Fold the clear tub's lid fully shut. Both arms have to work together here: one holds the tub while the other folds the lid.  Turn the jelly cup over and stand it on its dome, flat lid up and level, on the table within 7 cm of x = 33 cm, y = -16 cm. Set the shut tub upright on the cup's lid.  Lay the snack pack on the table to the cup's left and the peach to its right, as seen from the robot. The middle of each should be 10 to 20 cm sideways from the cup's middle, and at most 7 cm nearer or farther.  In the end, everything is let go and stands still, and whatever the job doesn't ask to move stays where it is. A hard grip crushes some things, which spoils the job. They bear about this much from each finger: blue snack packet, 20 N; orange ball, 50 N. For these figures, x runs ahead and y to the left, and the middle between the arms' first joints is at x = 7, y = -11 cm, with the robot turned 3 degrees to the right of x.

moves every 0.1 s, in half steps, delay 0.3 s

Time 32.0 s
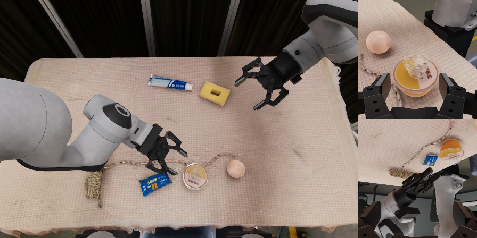C567 R546648329425550457550501413085e575553258 L496678285575550457450502414060e431546249

L487480503500500500507
L496496501
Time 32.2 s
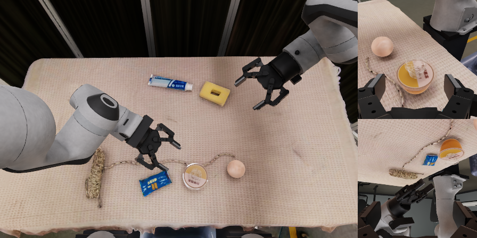C567 R546648329425550457550501413085e575553258 L490668288575550457450502413077e432543243

hold
hold
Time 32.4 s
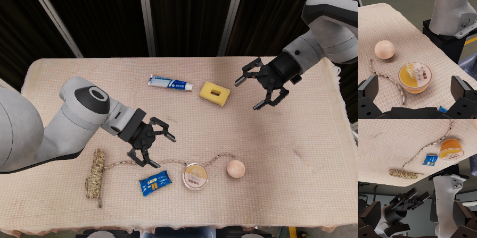C567 R546648329425550457550501413085e575553258 L489666289575550457450502414084e432542240

hold
hold
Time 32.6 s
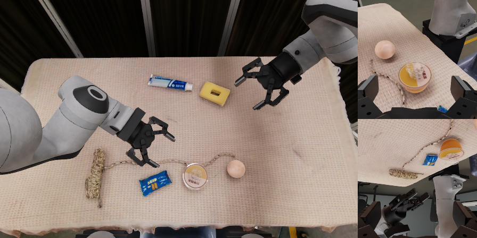C567 R546648329425550457550501413085e575553258 L489666289575550457450502414084e432542240

hold
hold
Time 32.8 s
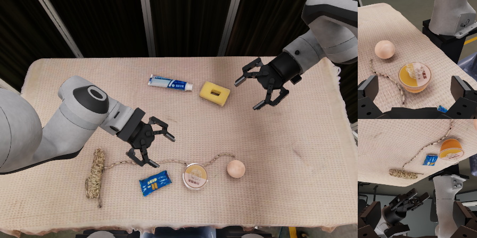C567 R546648329425550457550501413085e575553258 L489666289575550457450502414084e432542240

hold
hold
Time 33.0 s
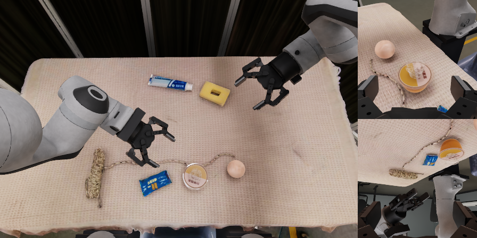C567 R546648329425550457550501413085e575553258 L489666289575550457450502414084e432542240

hold
hold
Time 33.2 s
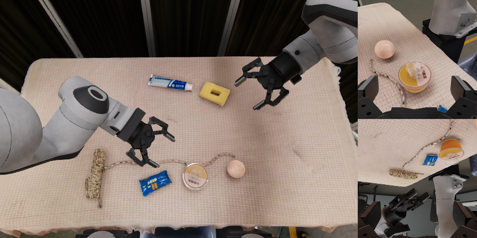C567 R546648329425550457550501413085e575553258 L489666289575550457450502414084e432542240

hold
hold
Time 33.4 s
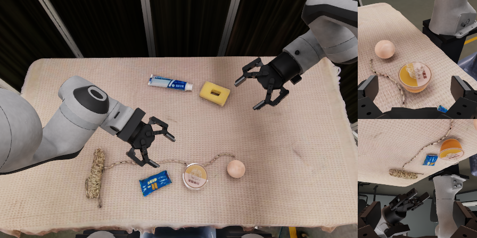C567 R546648329425550457550501413085e575553258 L489666289575550457450502414084e432542240

hold
hold
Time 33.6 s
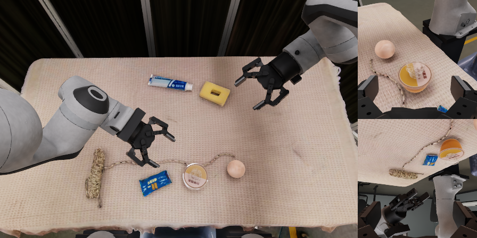C567 R546648329425550457550501413085e575553258 L489666289575550457450502413084e432542240

done
